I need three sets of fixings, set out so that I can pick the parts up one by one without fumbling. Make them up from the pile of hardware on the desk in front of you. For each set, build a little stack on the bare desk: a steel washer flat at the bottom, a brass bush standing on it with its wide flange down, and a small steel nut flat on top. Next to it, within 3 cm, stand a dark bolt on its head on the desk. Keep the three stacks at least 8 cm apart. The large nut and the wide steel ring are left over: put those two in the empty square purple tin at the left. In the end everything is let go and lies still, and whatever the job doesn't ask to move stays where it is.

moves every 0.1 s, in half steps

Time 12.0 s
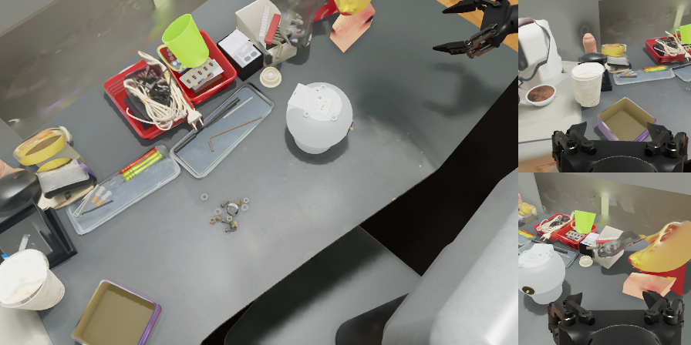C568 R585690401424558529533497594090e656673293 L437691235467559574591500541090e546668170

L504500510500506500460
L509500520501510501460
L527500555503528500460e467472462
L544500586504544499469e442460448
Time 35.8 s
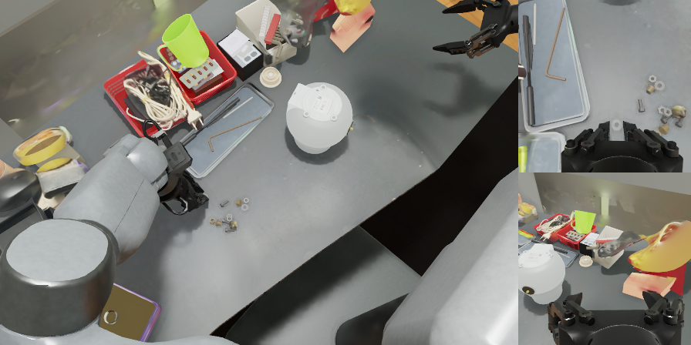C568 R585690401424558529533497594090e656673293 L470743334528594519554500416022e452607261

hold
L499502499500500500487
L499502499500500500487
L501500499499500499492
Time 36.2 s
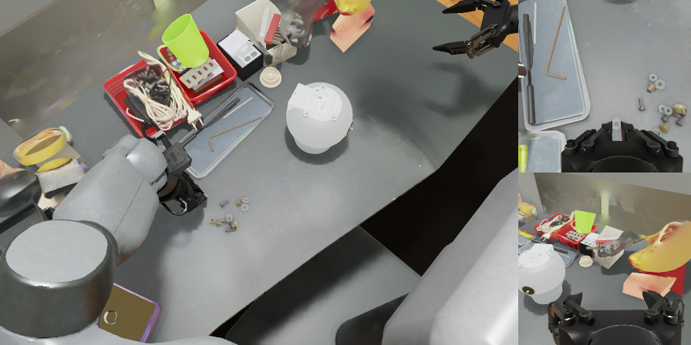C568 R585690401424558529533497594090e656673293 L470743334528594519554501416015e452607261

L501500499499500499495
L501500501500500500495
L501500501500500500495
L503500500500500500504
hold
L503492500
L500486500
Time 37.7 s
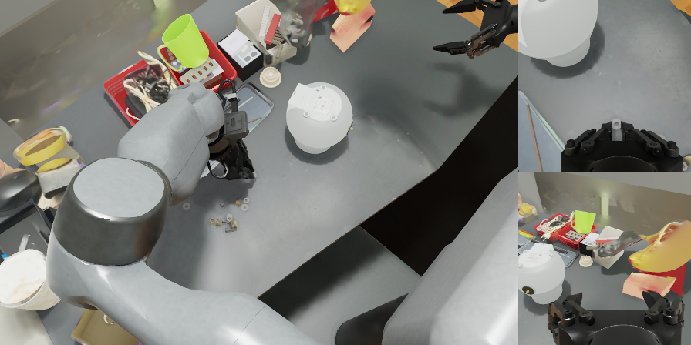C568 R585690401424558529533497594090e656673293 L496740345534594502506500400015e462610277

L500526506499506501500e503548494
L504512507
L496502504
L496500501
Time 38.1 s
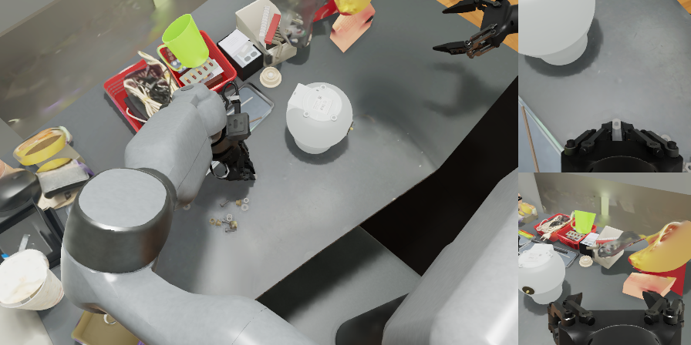C568 R585690401424558529533497594090e656673293 L496743345534594501505500400015e462616276

hold
hold
L499498501500500500514
L499498501500500500508
L499492501500500500505
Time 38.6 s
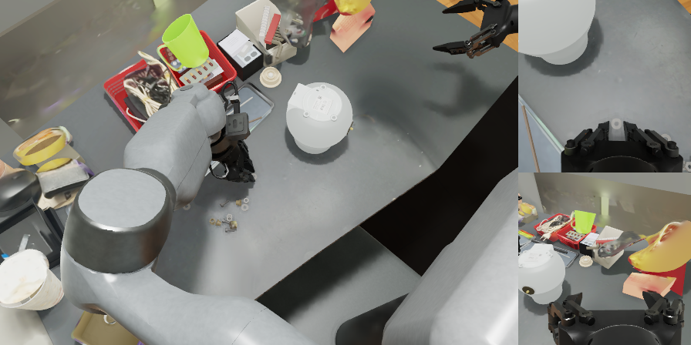C568 R585690401424558529533497594090e656673293 L496743345534594501505500400023e462616276

L500486500e490510482
L496472493500502497500e480508469
L496462484501504490500
L474474458500512477500
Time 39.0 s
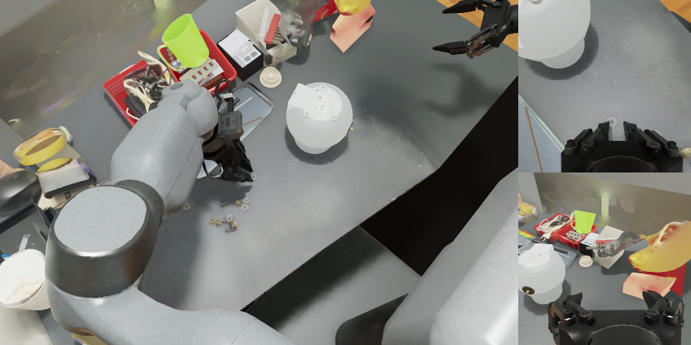C568 R585690401424558529533497594090e656673293 L495737342540592500501500400023e459617270

L453490434498518467500
L443512433498514470500e484552448
L456518448498512476500e497560463
L481514476500506486500
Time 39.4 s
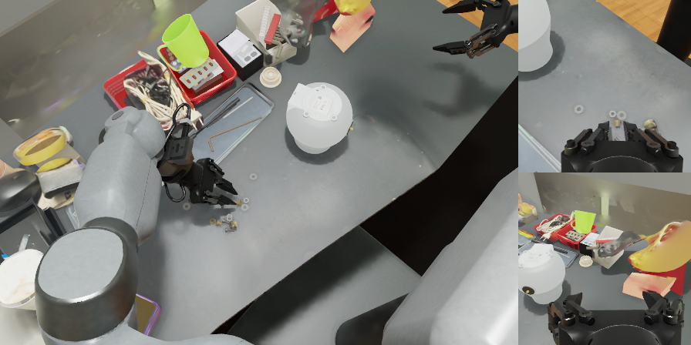C568 R585690401424558529533497594090e656673293 L486738330556583493489500401023e456624262

L490508496
hold
hold
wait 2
L503502500500500500492
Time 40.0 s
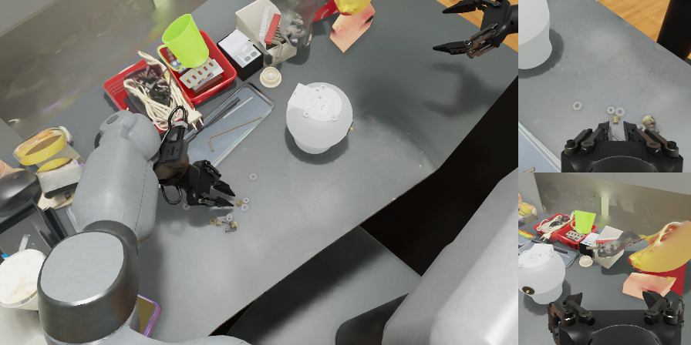C568 R585690401424558529533497594090e656673293 L486739330557582494489500401023e456626262

L504504501500500500492
L508510500500500500495
L510514501
L510516499
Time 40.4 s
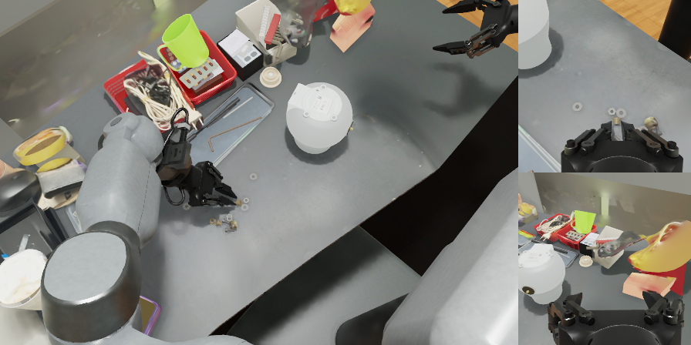C568 R585690401424558529533497594090e656673293 L487740330557582494490500401016e457627262

L507516499e507524496
L504512499e504524493
L504506501
hold
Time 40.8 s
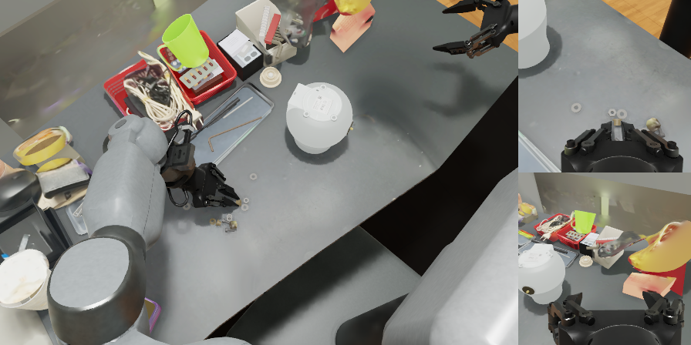C568 R585690401424558529533497594090e656673293 L488742330557582494489500401016e457630261

hold
hold
hold
L499500499500500500490
L499500499500500500490
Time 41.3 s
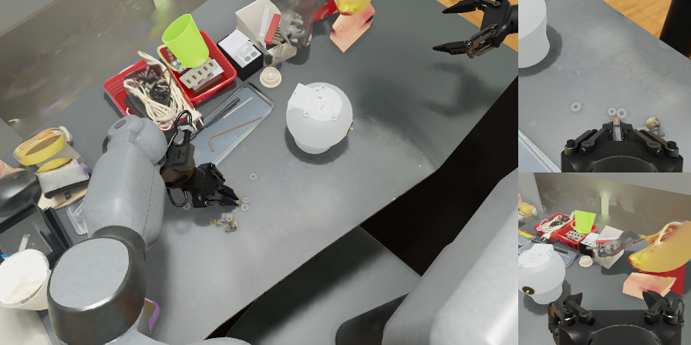C568 R585690401424558529533497594090e656673293 L488742330557582494489500401012e457630261

L501500499500500500494
hold
hold
hold
L500492500
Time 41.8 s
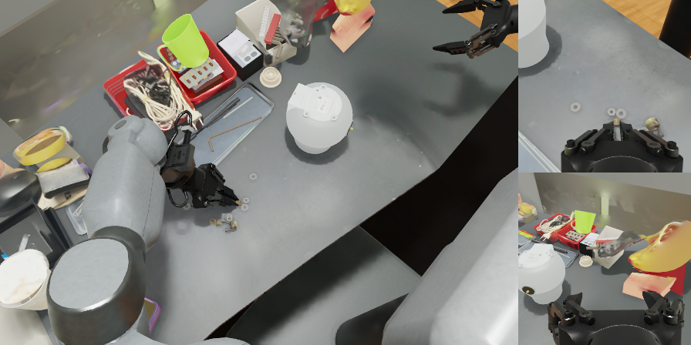C568 R585690401424558529533497594090e656673293 L488742330557582494489500401011e457629261

L500482500
L496462501503502506490
L494448503504504510490
L484460502514510528490
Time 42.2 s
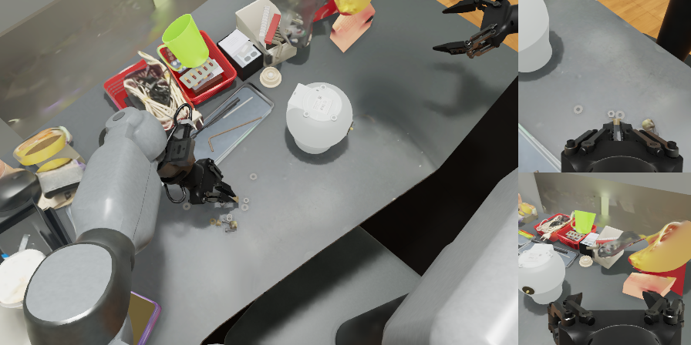C568 R585690401424558529533497594090e656673293 L487736330554584495489501401011e455625259

L476480499522514547490e470452451
L480488489524520555490e474462449
L487490496529522556490
L486492494527522558490
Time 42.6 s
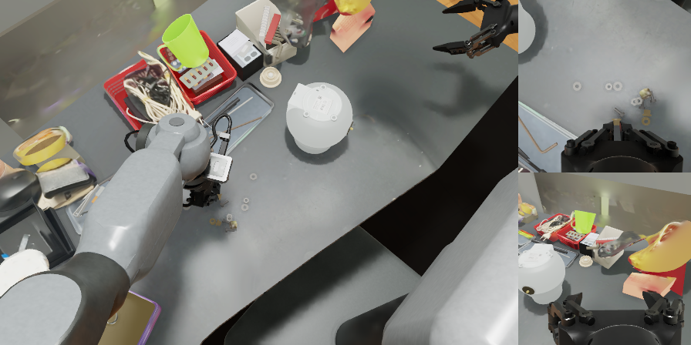C568 R585690401424558529533497594090e656673293 L477734331510599511474513404011e449616250

L483498486524522558490
L482500487526522559490
L480502486526520559490e504516510
L484502487526520559490e511534520
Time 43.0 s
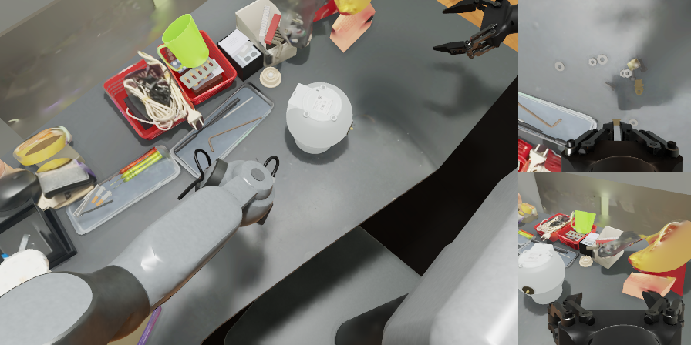C568 R585690401424558529533497594090e656673293 L469733331472591530457516411011e449614250

L484506485524520558490
L483508483523520559490
L474508486523518562490e524624462
L473522482523514556490e529648431
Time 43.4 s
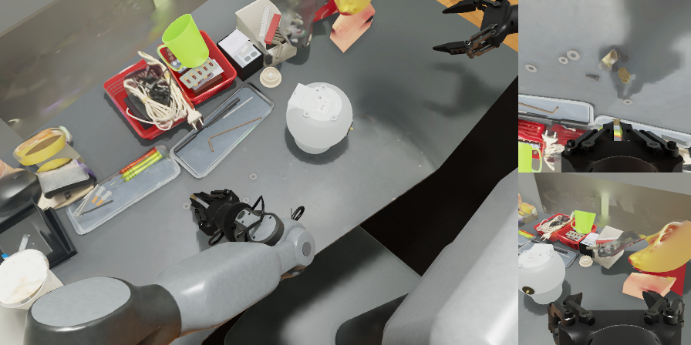C568 R585690401424558529533497594090e656673293 L464732331442561553437508422011e454630251

L470526485524512555490e542642429
L476540482514508540490e539608446
L484550482506502520490
L489528494503498508490
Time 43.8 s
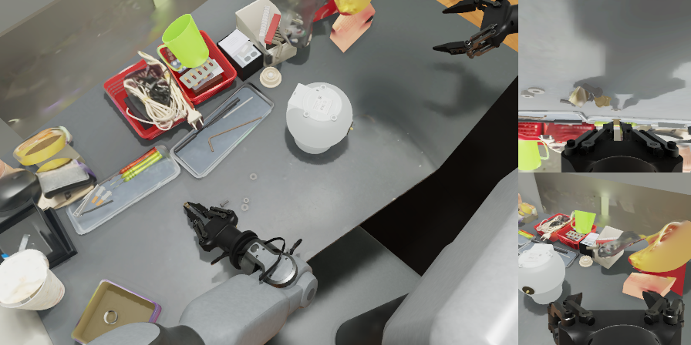C568 R585690401424558529533497594090e656673293 L460738328433541561433500426011e460648241

L496512501e514530469
L503504503e508522466
L497506494
hold
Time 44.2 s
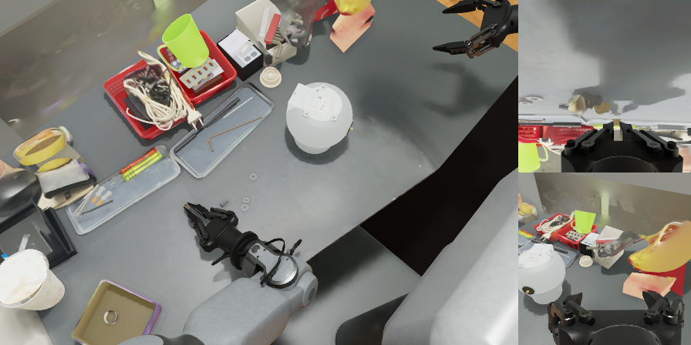C568 R585690401424558529533497594090e656673293 L460739328432540561433500426011e461652238

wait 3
L500500503
L499502504
L499504504e510520467
L499508501e514528457
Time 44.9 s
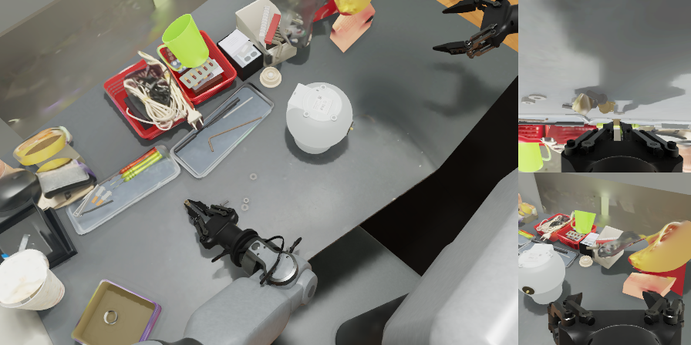C568 R585690401424558529533497594090e656673293 L460740330433540562432500426011e462654236

L494512492
L494506497
Le507512476
Le506510477
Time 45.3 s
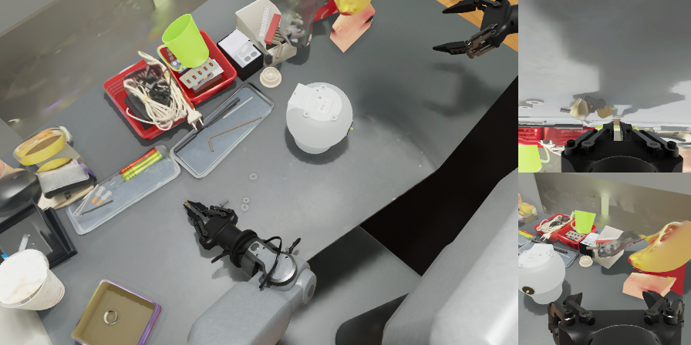C568 R585690401424558529533497594090e656673293 L460741329432540562433500426011e464657232

L497502494
hold
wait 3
L501500499500500500514
L501500499500500500510
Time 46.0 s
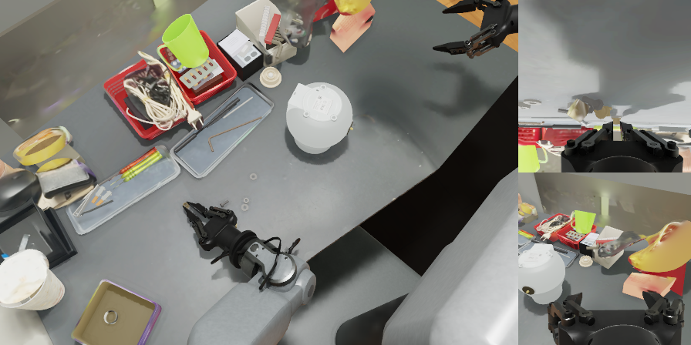C568 R585690401424558529533497594090e656673293 L459741329432540561433500426016e465657230

L501498499500500500508e513516467
L500494500e514520457
L499492496
L500484503
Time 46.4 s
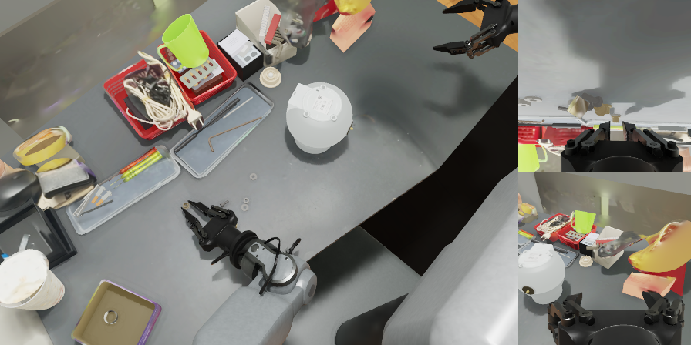C568 R585690401424558529533497594090e656673293 L459740328432541561433500426020e466659225

L503476503497504497500e503502466
L507468504494506497500e500498458
L527476501480512486500
L550486504466520478500
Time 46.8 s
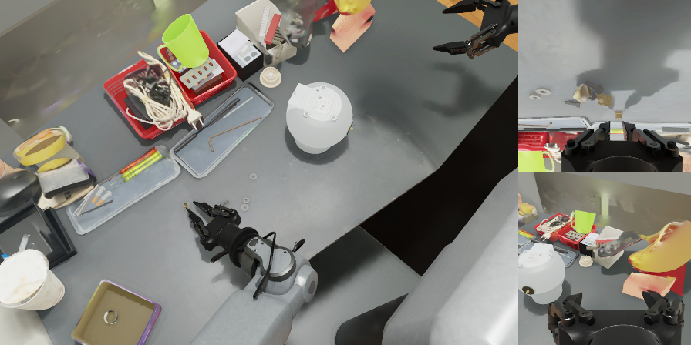C568 R585690401424558529533497594090e656673293 L464738327440554559428496430020e464656221

L558480510460526472500
L569484509456530468500
L567482509455530469500
L565484511455530469500e480470528
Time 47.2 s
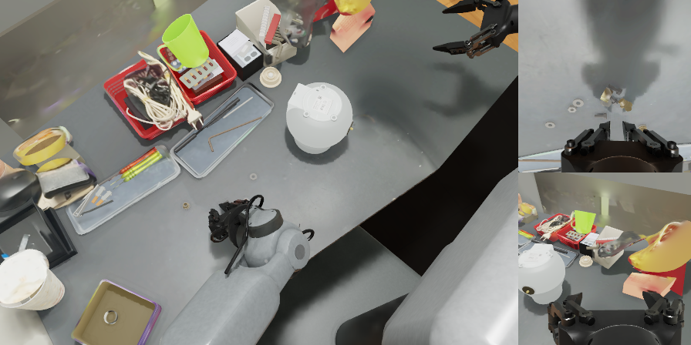C568 R585690401424558529533497594090e656673293 L478738326467584543414493449020e457647223

L565490514456532468500e488480544
L562498514457530469500
L540508514466522478500
L527516513476516485500
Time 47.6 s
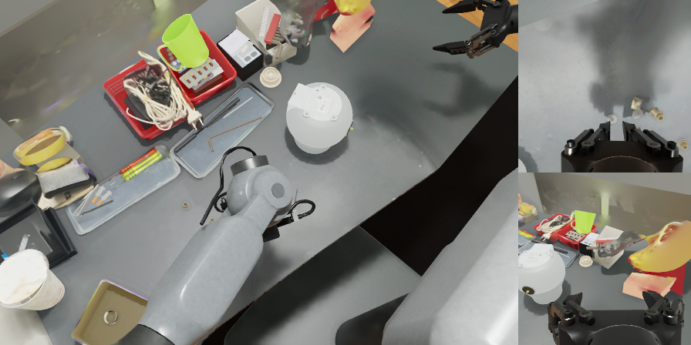C568 R585690401424558529533497594090e656673293 L491739326492598520406499467020e455643234

L510514507487508493500e493474544
L500506508e487466533
L494502503
hold
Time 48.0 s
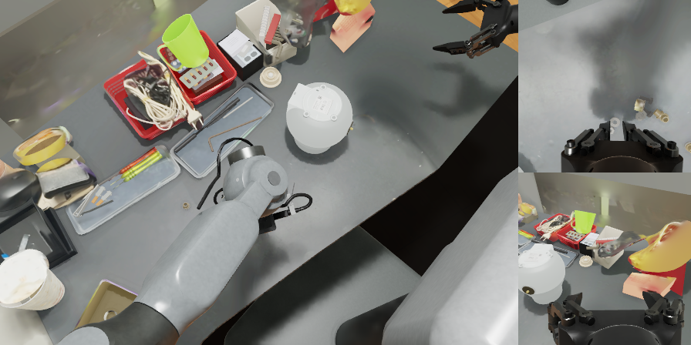C568 R585690401424558529533497594090e656673293 L491741327494598517405499469020e454639240

L503498503
L501498504
L501498504
L501498504
hold
